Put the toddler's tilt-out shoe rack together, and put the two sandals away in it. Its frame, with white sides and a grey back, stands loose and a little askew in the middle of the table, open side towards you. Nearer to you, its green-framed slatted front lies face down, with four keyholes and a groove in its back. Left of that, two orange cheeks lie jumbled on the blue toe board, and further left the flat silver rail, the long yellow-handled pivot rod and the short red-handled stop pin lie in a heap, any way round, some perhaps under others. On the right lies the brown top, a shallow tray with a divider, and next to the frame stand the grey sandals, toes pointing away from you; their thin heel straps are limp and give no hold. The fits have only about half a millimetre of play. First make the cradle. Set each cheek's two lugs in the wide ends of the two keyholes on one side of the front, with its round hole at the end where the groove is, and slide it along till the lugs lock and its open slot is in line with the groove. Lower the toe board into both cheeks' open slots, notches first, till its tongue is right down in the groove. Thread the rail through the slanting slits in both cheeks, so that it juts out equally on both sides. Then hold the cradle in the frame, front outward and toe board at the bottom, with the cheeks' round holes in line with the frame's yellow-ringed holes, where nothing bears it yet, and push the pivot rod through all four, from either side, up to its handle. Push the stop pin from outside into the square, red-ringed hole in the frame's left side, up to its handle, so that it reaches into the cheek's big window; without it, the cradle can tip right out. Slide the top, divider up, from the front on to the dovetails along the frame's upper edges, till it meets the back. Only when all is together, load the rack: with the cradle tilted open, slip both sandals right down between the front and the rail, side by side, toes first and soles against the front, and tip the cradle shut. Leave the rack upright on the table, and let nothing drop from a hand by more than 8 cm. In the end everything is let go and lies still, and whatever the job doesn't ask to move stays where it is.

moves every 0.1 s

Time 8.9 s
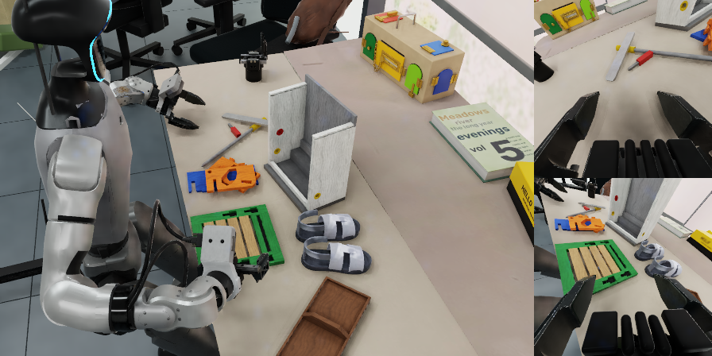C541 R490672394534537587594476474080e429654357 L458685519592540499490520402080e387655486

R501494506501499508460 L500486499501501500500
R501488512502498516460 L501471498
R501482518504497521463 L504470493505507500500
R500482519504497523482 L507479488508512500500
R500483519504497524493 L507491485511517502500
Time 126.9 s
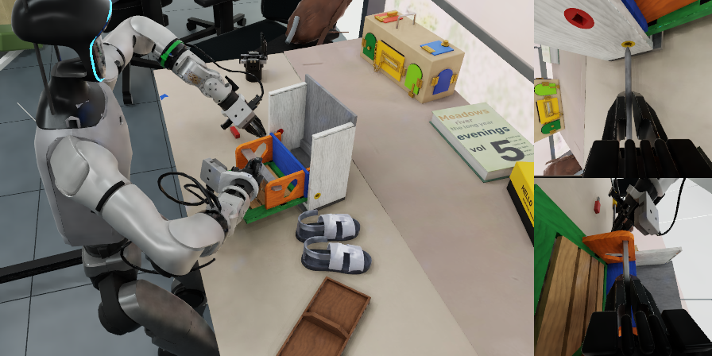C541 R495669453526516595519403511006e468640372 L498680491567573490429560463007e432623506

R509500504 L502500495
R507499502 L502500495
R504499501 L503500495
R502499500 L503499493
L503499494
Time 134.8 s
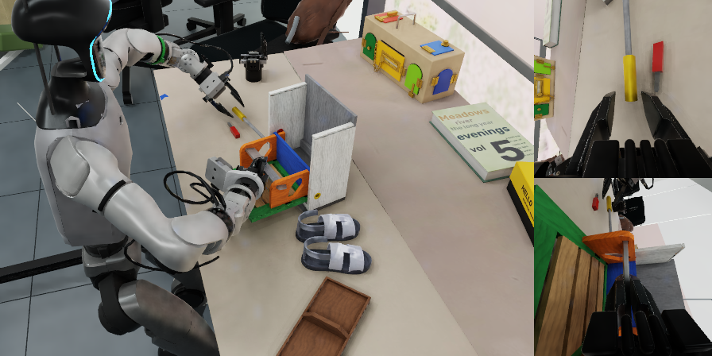C541 R497669454526516595520403511006e469641373 L482684521570567475429558460035e424631507

hold
hold
hold
L500501495
L500501492
L500501494
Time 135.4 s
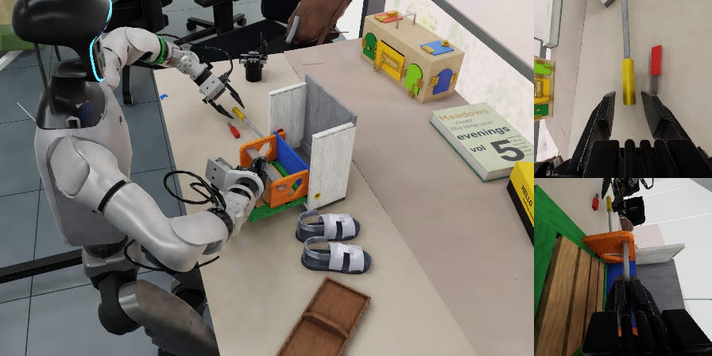C541 R497669454526516595520403511006e469641373 L482685520570567475430558459035e424630507

L500501498
L500500501501500500465
L500499501501500500465
L500499501501500500479
L499500500501501501485
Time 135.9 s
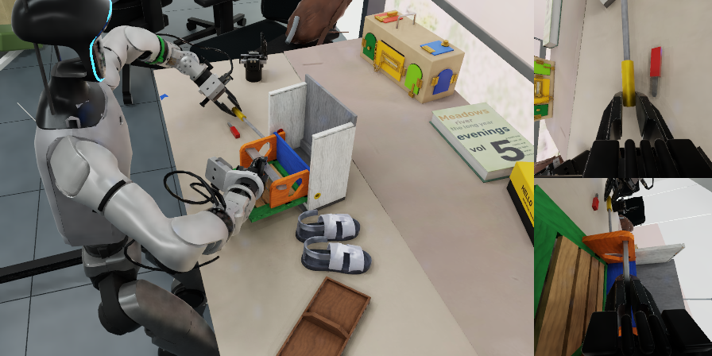C541 R497669454526516595520403511006e469641373 L482685520570567476430558459015e423629508

L499500500501501501486
L499500500500500500486
L501494500502498501490
L503487500504497502490
L505491495503498502490
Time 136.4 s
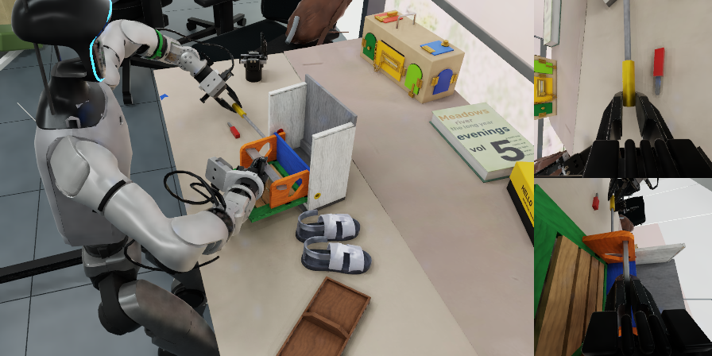C541 R497669454526516595520403511006e469641373 L482682520569569479429559460015e422626508

L506498491
L509501484
L512500479
L514500475
L515501474
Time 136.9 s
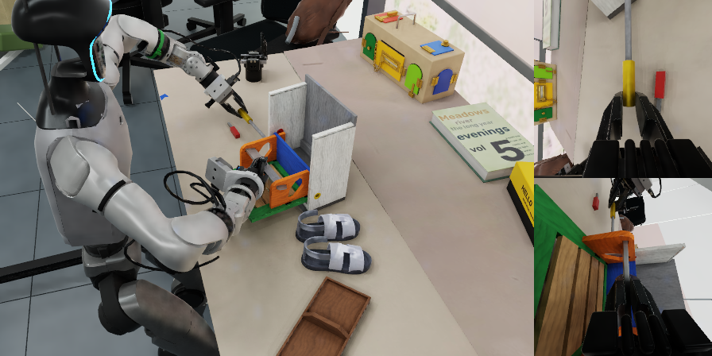C541 R497669454526516595520403511006e469641373 L487682513569570480429558460015e422623508

L515500474
L515499474
L515499475
L514499478
L512499481
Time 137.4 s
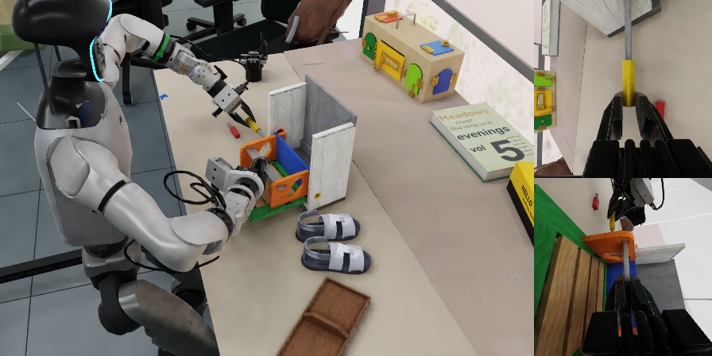C541 R497669454526516595520403511006e469641373 L492682504569570481429558459015e424623508

L508498487
L508498488
L508498487
L508498487
L507498487
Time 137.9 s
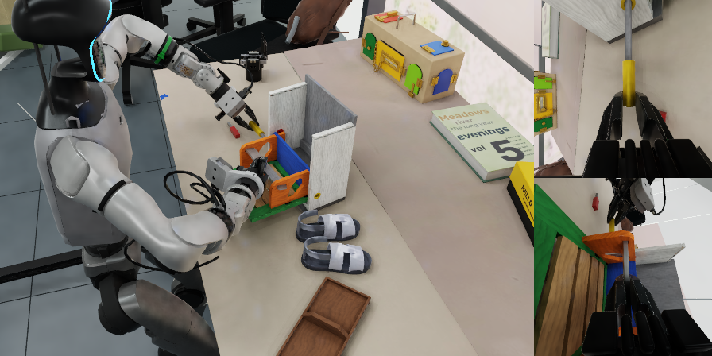C541 R497669454526516595520403511006e469641373 L493682501569570482430558459015e426623507

L508498486
L508498486
L507497487
L505497490
L504497491
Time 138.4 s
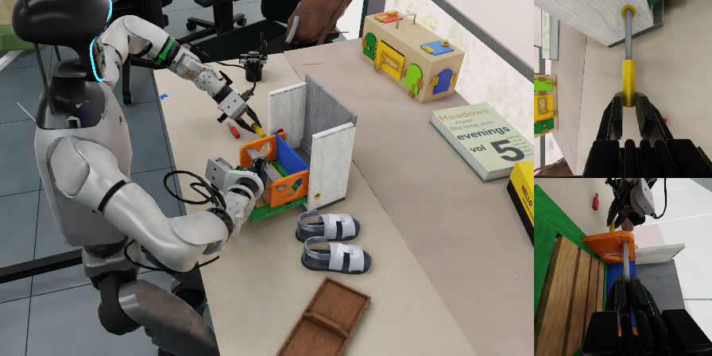C541 R497669454526516595520403511006e469641373 L495682499569570482430559460015e427623507

L504497492498502499490
L504498492498502499490
L504498492498502499490
L504498491498502499490
L503497493
L502497495
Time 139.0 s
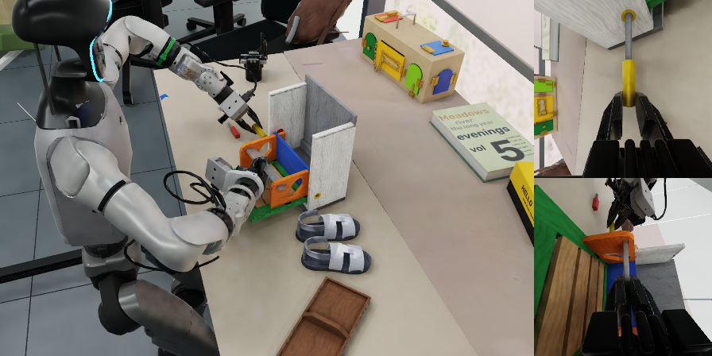C541 R497669454526516595520403511006e469641373 L495682498569570482429558460015e427623507

L502498496
L502498496
L501498497
L501498498
L501498498
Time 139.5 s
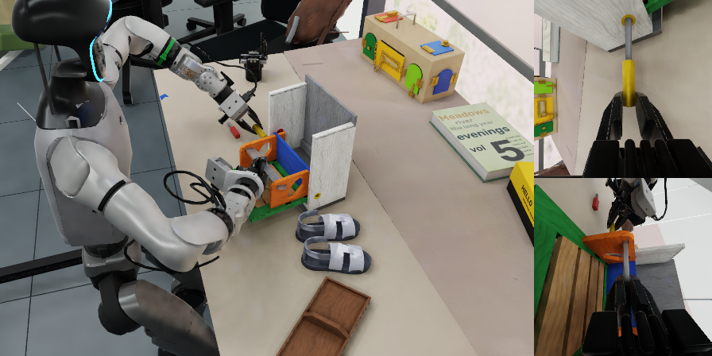C541 R497669454526516595520403511006e469641373 L496682497569570481429558460015e427623507

hold
hold
hold
L502500498
L504500496
L505500494
